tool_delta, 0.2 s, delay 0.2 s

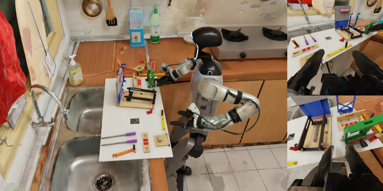R 90 862 1144, -80 60 2, 17 19 97, 29. L 159 841 844, -84 24 48, 50 2 87, 72. Camera 919, 0 64 77, 100 0 0

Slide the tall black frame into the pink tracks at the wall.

R509471500508506492499 L500500500500500500500
